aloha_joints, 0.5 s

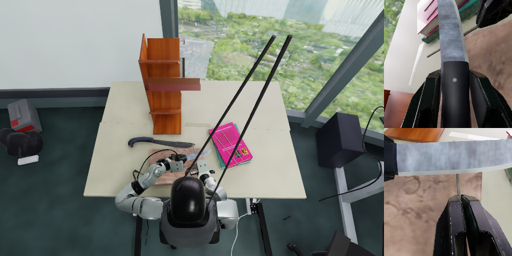R joints -9 -8 19 -56 24 72 -27, 264 -39 86, 87 25 -42, 29 -96 3, 2. L joints -27 53 -28 -42 -1 28 -31, 276 38 107, 55 -72 -43, -73 -17 -66, 27. Camera -176 2 1170, 51 0 -86, 3 -100 2
[-0.470, 0.917, -0.484, -0.730, -0.026, 0.483, -0.545, 0.33, -0.155, -0.134, 0.329, -0.984, 0.417, 1.264, -0.469, 0.03]

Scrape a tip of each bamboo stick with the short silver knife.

[-0.511, 0.887, -0.555, -0.664, 0.075, 0.374, -0.507, 0.00, -0.161, -0.109, 0.383, -0.991, 0.420, 1.250, -0.501, 0.00]
